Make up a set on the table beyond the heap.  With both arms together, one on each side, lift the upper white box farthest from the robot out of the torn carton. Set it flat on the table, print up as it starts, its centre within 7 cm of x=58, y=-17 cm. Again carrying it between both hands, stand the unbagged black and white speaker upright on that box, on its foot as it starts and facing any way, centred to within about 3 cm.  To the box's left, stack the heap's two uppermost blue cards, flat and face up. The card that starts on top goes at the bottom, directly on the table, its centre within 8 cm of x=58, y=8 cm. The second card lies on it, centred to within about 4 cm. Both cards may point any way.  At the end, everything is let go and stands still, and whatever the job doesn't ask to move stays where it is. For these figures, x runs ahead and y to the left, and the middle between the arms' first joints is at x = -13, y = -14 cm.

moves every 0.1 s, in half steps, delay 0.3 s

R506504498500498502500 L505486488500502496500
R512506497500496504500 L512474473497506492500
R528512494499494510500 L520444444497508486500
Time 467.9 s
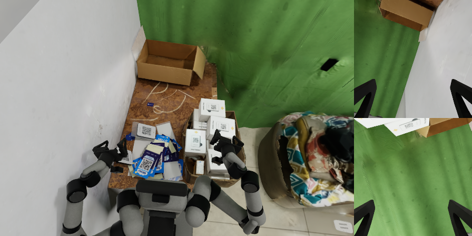C559 R560692349510536593406471521089e589739260 L435694339510537592405530498089e406727233

R541516491501492516500 L526428424492512481500e513456467
R549522490504492520500e478548496 L537412413494514478500e515454465
R550526492504492520500e476550500 L541414412494512476500
R548520496510494519500 L551414410496510476500
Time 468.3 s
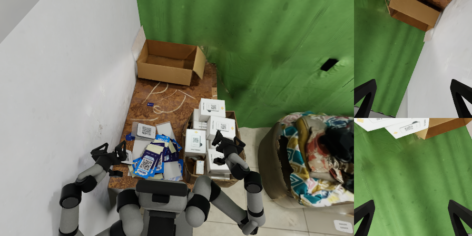C559 R564694349504537593407467517089e587743259 L440681328519536591408539505089e407723230

R544518499512494519500 L557412411498506476500
R541526509512494521500 L572420416496504478492
R539526515514494521500 L584424417496502478492
R534526525514496519500 L603440428493500483485
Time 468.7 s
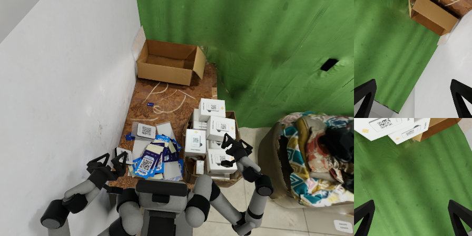C559 R573701349495534594412454512089e583752259 L450663309532533589416553510089e408715225

R528524530513496517500 L615456437489498487491e472434522
R521520532513496513500 L619474457485496493487e467410535
R516518531511498511500 L620484467484496495493
R508514529509498507500e489518519 L617496483482496499490
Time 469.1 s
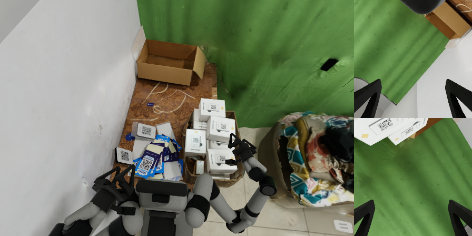C559 R581707354488526596419441506089e578760262 L468647293535530589426566507071e407706226

R504512530507498508500e491512517 L608504500476496502495
R505512534505498508500 L606514516472496500490
R505510536505498508500 L606516524472498498493
R505512544504500506500 L608526546472494496487e569370609
